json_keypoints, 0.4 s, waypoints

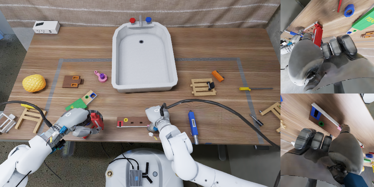R 428 -28 21, 2 0 -100, -100 3 -2, 45, tips -53 -135 235, -51 -192 235, -20 -142 134, 1 -143 131, 21 -149 123. L 386 178 124, -1 -51 -86, 100 -1 -1, 17, tips -62 152 217, -63 179 218, -32 149 122, -11 151 120, 9 156 112. Camera 158 9 845, 46 1 -89, -1 -100 -1
{"right": {"points": [426.1, -27.8, 140.8, 460.8, -29.2, 21.4, 395.8, -27.6, 20.2], "thumb": [-52.9, -135.2, 234.9], "index": [-50.8, -192.3, 235.5], "middle": [-19.9, -142.2, 134.3], "ring": [1.1, -143.1, 130.9], "little": [20.8, -148.5, 123.4]}, "left": {"points": [387.4, 238.9, 227.2, 404.9, 178.0, 123.6, 367.6, 178.4, 123.8], "thumb": [-62.5, 152.1, 217.3], "index": [-62.8, 178.9, 218.2], "middle": [-31.7, 149.1, 122.3], "ring": [-10.6, 150.5, 119.6], "little": [9.0, 156.4, 112.4]}}

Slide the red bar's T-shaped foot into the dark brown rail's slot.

{"right": {"points": [424.4, -29.1, 131.3, 436.3, -29.9, 11.4, 416.3, -29.4, 11.1], "thumb": [-53.0, -134.9, 234.9], "index": [-50.6, -191.6, 235.4]}, "left": {"points": [387.6, 239.0, 227.2, 396.4, 178.0, 123.8, 376.4, 178.3, 123.9], "thumb": [-62.3, 152.1, 217.3], "index": [-62.7, 178.6, 218.1]}}
